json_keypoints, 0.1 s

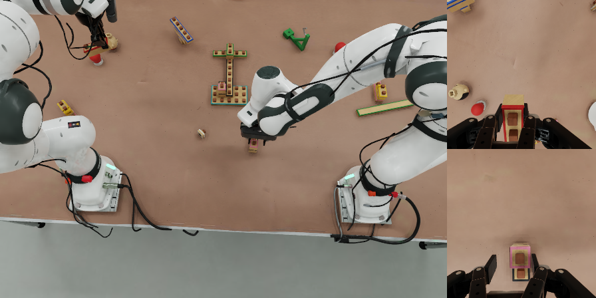R 136 -108 67, -25 1 -97, 9 100 -1, 56. L 400 462 300, 0 0 -100, -97 -25 0, 32. Camera -307 -3 1138, 36 2 -93, 5 -100 -1
{"right": {"points": [166.8, -108.8, 183.0, 133.1, -145.6, 67.4, 139.6, -69.8, 66.4]}, "left": {"points": [400.2, 461.3, 420.4, 375.2, 455.1, 300.4, 425.4, 468.0, 300.5]}}

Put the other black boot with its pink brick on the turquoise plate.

{"right": {"points": [163.5, -101.0, 168.1, 129.1, -134.2, 52.4, 135.2, -63.2, 52.2]}, "left": {"points": [400.1, 461.4, 420.5, 390.5, 459.1, 300.5, 410.2, 464.1, 300.5]}}
